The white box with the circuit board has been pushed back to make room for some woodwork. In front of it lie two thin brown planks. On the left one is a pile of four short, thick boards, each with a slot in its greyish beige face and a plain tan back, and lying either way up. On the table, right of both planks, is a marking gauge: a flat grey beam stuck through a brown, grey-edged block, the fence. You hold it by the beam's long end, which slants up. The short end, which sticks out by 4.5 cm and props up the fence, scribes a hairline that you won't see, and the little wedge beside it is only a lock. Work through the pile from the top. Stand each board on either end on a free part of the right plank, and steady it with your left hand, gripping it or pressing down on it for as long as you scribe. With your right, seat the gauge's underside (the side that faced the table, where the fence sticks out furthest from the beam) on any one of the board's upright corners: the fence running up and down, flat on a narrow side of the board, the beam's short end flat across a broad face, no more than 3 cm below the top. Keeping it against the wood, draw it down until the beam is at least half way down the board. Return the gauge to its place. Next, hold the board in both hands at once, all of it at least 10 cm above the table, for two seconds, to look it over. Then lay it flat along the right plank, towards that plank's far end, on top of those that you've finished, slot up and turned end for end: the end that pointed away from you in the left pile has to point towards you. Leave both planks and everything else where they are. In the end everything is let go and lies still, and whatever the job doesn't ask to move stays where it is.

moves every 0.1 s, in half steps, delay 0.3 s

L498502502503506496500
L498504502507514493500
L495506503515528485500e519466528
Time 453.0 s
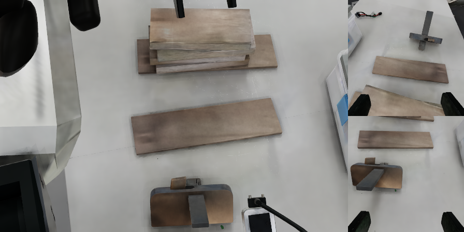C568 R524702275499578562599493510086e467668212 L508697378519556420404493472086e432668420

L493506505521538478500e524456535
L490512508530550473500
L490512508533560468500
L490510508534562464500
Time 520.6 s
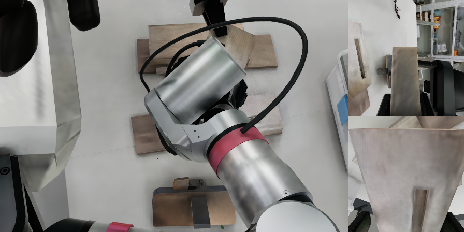C568 R510698343517587546409496540085e518621257 L512694362528535410502407464028e452626434

R501510506505496515500
R502504502502498509483
R502500500502502502483
R500500500500500500488
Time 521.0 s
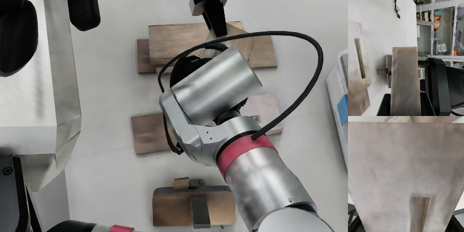C568 R509701346507586550408487537086e518623256 L512694362528535410502407464028e452626434

R500500500500500500488
R500500500500500500488
hold
hold
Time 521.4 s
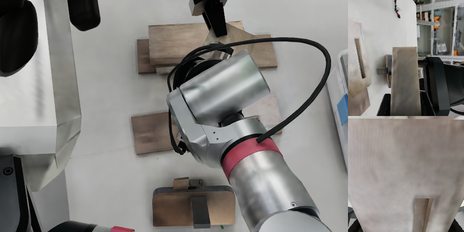C568 R509701346505586551408484536082e518623255 L512694362528535410502407464028e452626434

hold
hold
hold
hold
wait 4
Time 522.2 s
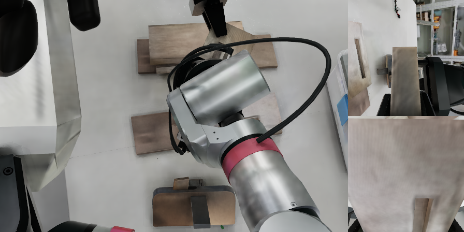C568 R509701346505586551408484536082e518623255 L512694362528535410502407464028e452626434

hold
hold
hold
hold
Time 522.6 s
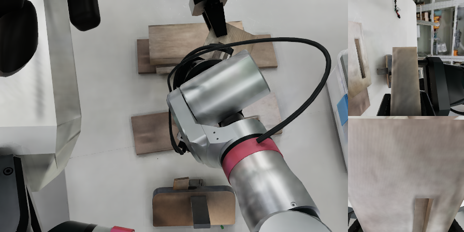C568 R509701346505586551408484536082e518623255 L512694362528535410502407464028e452626434

hold
hold
hold
hold
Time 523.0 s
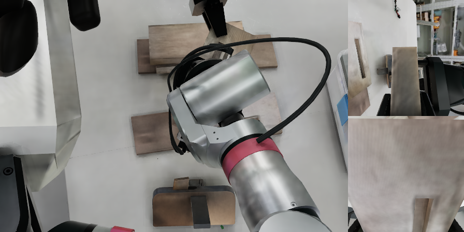C568 R509701346505586551408484536082e518623255 L512694362528535410502407464028e452626434

hold
hold
hold
hold
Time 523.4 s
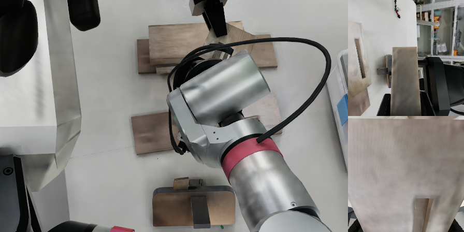C568 R509701346505586551408484536082e518623255 L512694362528535410502407464028e452626434

hold
hold
L500500500500500500526
L500500500500500500526
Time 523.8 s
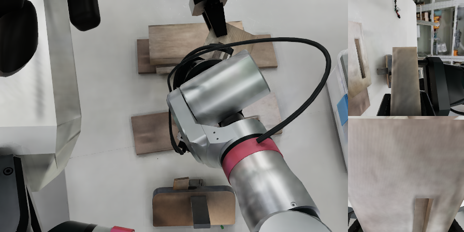C568 R509701346505586551408484536082e518623255 L512694362528535410502407464028e452626434

L498502500500500500519
hold
hold
hold
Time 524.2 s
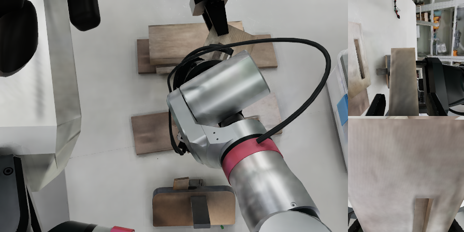C568 R509701346505586550408484536082e518623255 L512694362528535410502407464050e452626434

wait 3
L495496513
L493490527
R504502499498508502490 L487484548503502496500
R506508499495516503490 L484482562503506494500
R513518498489532506490 L486496552507516487533
